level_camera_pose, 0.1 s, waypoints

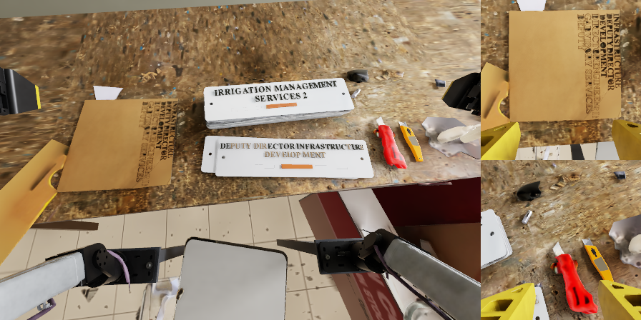R 454 302 258, 22 71 67, 96 -2 -30, 43. L -370 253 201, -3 90 44, 100 1 6, 67. Camera 557, 1 93 37, 100 -1 0
R614575315522571567596498470043 L407563300497590544600501506067

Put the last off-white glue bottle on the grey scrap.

R594570309507584554599500488044 L407563300496590544600501506068
